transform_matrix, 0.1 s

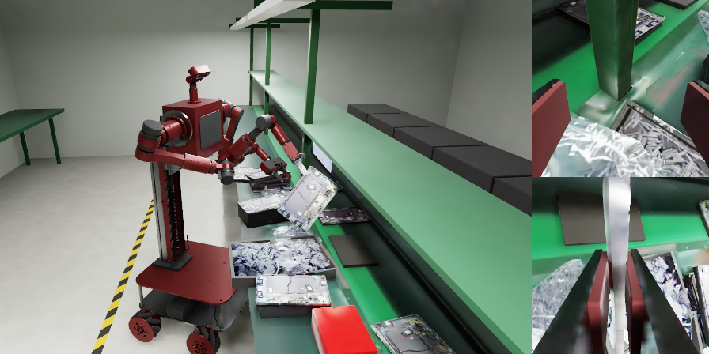R 636 -138 333, 64 -17 -75, 23 -89 40, 8. L 423 261 142, 80 -36 -47, -40 -92 3, 60. Camera 1030 -1740 911, -32 88 -34, 94 34 0
right matrix: 0.730 0.228 0.644 0.636 0.429 -0.887 -0.171 -0.138 0.532 0.401 -0.745 0.333; gripper: 0.008
left matrix: 0.446 -0.396 0.803 0.423 -0.163 -0.918 -0.362 0.261 0.880 0.030 -0.474 0.142; gripper: 0.060

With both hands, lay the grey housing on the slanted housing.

right matrix: 0.738 0.203 0.644 0.632 0.405 -0.896 -0.182 -0.139 0.540 0.395 -0.743 0.334; gripper: 0.000
left matrix: 0.426 -0.419 0.802 0.422 -0.172 -0.907 -0.383 0.251 0.888 0.026 -0.458 0.146; gripper: 0.055
